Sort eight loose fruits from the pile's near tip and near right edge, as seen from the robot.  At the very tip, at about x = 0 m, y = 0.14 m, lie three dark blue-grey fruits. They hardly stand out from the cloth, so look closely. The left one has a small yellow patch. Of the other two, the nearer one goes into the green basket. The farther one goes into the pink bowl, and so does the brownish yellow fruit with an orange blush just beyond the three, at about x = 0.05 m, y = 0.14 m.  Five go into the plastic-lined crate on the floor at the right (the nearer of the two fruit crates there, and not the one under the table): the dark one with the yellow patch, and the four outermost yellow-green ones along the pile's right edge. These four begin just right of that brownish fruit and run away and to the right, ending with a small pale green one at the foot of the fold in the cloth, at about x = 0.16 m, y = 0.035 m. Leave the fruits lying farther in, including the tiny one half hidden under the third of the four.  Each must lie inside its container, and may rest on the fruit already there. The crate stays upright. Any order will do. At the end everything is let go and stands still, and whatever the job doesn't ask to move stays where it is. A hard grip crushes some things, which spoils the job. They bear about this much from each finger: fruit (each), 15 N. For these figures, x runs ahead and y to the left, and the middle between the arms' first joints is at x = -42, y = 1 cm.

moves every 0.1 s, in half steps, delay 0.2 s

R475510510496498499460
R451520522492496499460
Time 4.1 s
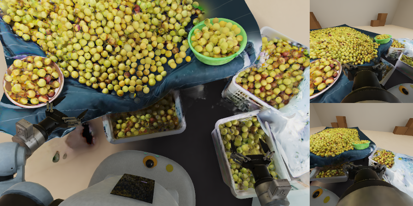C576 R584698265498557582600498504104e540661125 L426698302541558571586500450104e400663158

R432518531492494499460e540492497
R432518531492496499465e549492500
R427522526490494500477
R452512518494494501488
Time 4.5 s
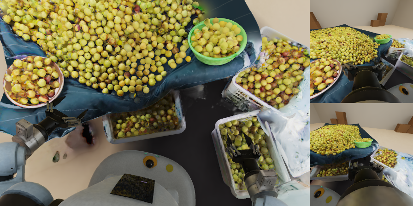C576 R576702269498562579600497505056e545661126 L426698302541558571586500450104e400663158

R455510522496494501500
R445520525492496499500e675434514
R427526522488492500500e700430544
R447520511491492497500
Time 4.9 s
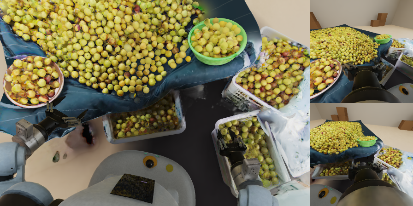C576 R566706275496566575600497507039e558660128 L426698302541558571586500450104e400663158

R450516514494494499500
R443520524492496499500e613492593
R432522527489492498500e617498621
R455514520493494497500
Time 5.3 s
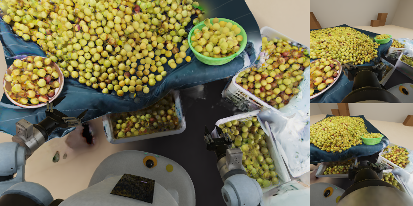C576 R555711278495571571599497510039e585653138 L426698302541558571586500450104e400663158

R457514521494496499500
R445522523492496499500e550522609
R438522530491494497500e545526626
R459514523494496499500
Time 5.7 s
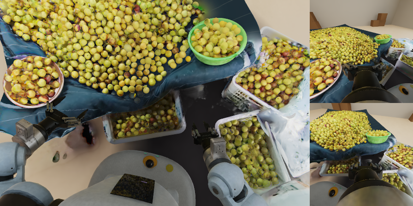C576 R544715282493575566599498513039e600655157 L426698302541558571586500450104e400663158

R458512525496496499500
R447522525491496497500e507530602
R436524529491494497500e503530617
R461512525496496499500
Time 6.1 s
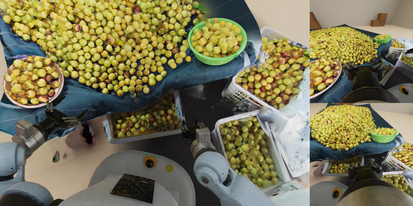C576 R533719287492579561599498516039e604661177 L426698302541558571586500450104e400663158

R459514523494496499500
R449522525491496497500
R436524531492494499500e474526600
R463516522494496499500e490504575
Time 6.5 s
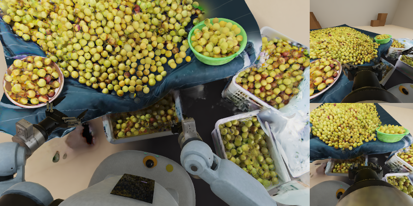C576 R521723292491583555598498519039e602667196 L426698302541558571586500450104e400663158

R465516524493498497500
R450522527491498497500
R436526529492496499500e457520582
R465518522493498497500e482496566
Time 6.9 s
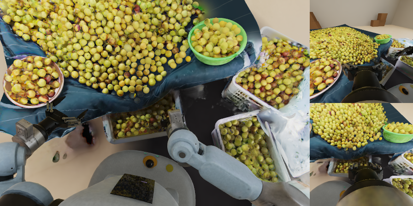C576 R511727296490586550598499522039e596671211 L426698302541558571586500450104e400663158

R465516522493498497500
R450520527491496497500
R438526528489494498500e454502577
R465518522494498499500e480482566
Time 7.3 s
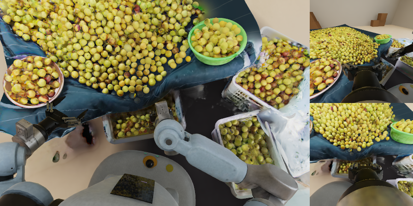C576 R502730300490589545597499524039e590673223 L426698302541558571586500450104e400663158

R470516525495498497500
R457522523493496497500
R451520522494498499500e462486563
R466518518493498497500e478472560
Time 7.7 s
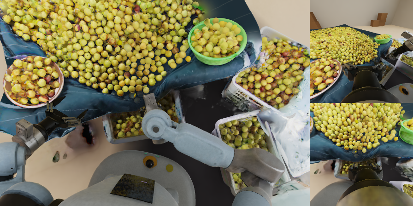C576 R490735305489591540596500527039e582673237 L426698302541558571586500450104e400663158

R485508517
R486508512498500498500
R483510509496500501500e490472540
R481508509496498501500e494460550
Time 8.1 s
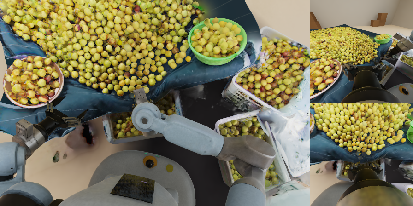C576 R486737307490592537596500528039e577670245 L426698302541558571586500450104e400663158

R492504515
R489506510
R488506504498500498500e494468535
R491504506e495456543
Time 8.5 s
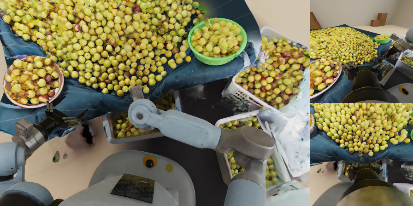C576 R482739309489593535596500529039e575665252 L426698302541558571586500450104e400663158

R494500513
R495504507498500498500
R496504501e497476521
Re503476518
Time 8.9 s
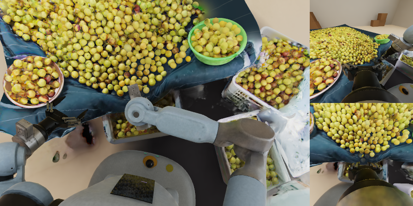C576 R480739310490594534596500529039e574660257 L426698302541558571586500450104e400663158

R503498506
hold
hold
hold
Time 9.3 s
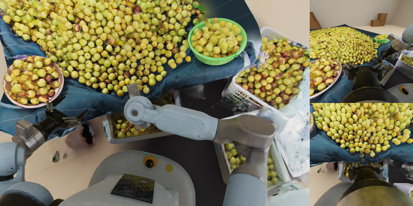C576 R480740310490594533596500529039e573658259 L426698302541558571586500450104e400663158

hold
R497518509
R496530515
R502528512e497480517
R501524508e497472521
R502518512
R504518510
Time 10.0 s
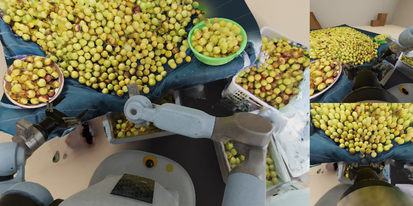C576 R479744312490594532596501529039e572657261 L426698302541558571586500450104e400663158

R501514508
R499514504e498488511
R499514504e496484513
R503510508
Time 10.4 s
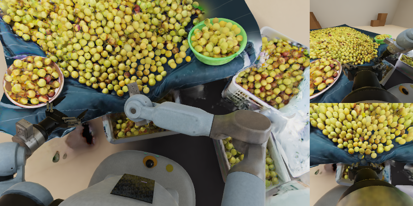C576 R479748313490594533596500529039e571655262 L426698302541558571586500450104e400663158

R503510508
R499508504
R498504502
hold
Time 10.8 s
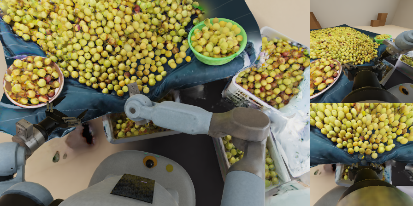C576 R479750314490594533596500529039e570654264 L426698302541558571586500450104e400663158

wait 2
R500502500500498502495
R500502500500498502495
R504500499500500498492
R500498500500500500492
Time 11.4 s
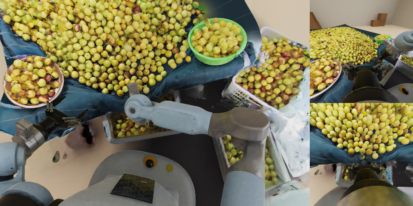C576 R478750315489594533596501529036e570654264 L426698302541558571586500450104e400663158

R498500498500500502492
R502500500500500500492
R500500500500500500492
R500500500500500500495
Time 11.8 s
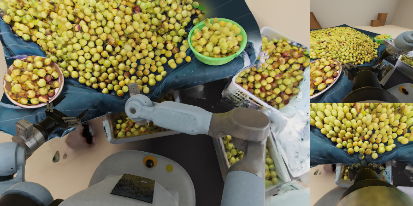C576 R479750315489594533596501529027e570654264 L426698302541558571586500450104e400663158

R500500500500500500495
R506472501500500500506
R514446502
R537434526504506501500
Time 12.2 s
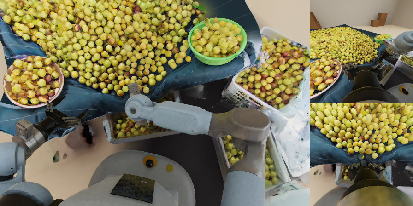C576 R479749314490594532596500529027e572653264 L426698302541558571586500450104e400663158

R556438545504512501500
R574438557504514499500
R577434562506512499500
R577434564506514499500e546442498
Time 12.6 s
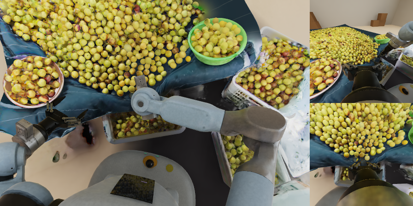C576 R490736321492593535597500522027e579646263 L426698302541558571586500450104e400663158

R577436564506514501500e542440497
R578434566508514501500
R583436561506514499500
R579434564504514499500
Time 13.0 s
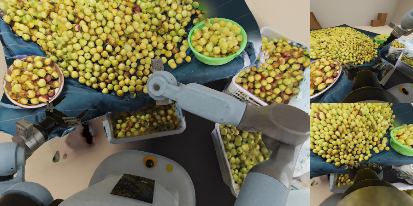C576 R504725332495592539599500514027e587637262 L426698302541558571586500450104e400663158

R582434568506514499500
R570446557506512501500e521450494
R556458545504510501500e516450499
R534476525502506498500
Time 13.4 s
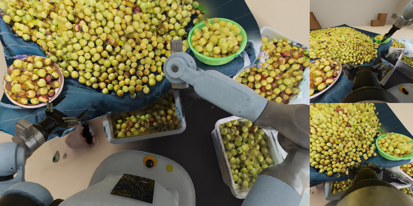C576 R520712344498591542600499505027e593629260 L426698302541558571586500450104e400663158

R512492510
hold
hold
hold
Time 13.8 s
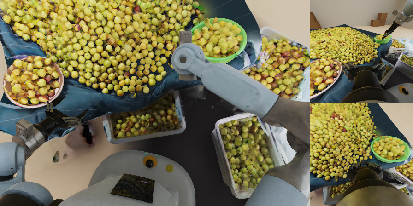C576 R525708349500590543600499502027e594623260 L426698302541558571586500450104e400663158

hold
R516506512500504500500e502496500
R554516542500512502500e502488502
R604526578504522501500e502478502
R651524603508530499500e501472504
R671512606512530496500e501472504
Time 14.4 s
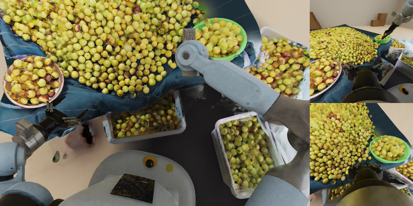C576 R534712357501590543600501495027e594621261 L426698302541558571586500450104e400663158

R659496593513526496500e501474504
R611490561510518496500e498482502
R551492526504508497500e500492502
R510496509
